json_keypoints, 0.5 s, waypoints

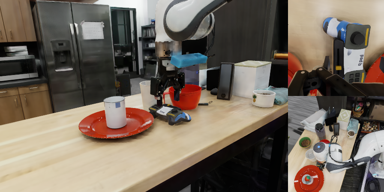R 510 181 67, 0 0 -100, -7 100 0, 85. Camera 22 621 288, 79 -54 -28, -58 -82 -5
{"arm": {"points": [510.2, 180.9, 186.6, 513.8, 129.1, 66.4, 506.5, 233.8, 66.8]}}

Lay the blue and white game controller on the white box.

{"arm": {"points": [512.1, 178.9, 144.4, 515.6, 132.6, 24.1, 507.8, 226.5, 24.7]}}
